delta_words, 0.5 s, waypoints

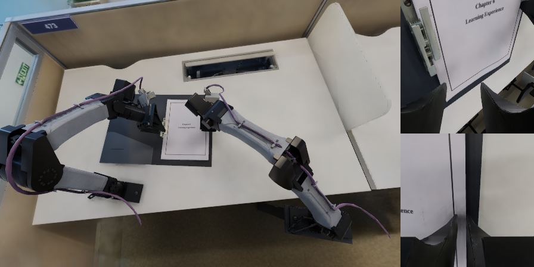R -13 696 276, -6 91 40, 100 8 -4, 10. L -219 643 250, 64 77 3, 77 -63 -8, 42. Camera 715, -7 94 33, 100 7 0

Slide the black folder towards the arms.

R right 29 up 54 near 3 tipleft 5 open 10 L right 1 tipaway 0 close 16
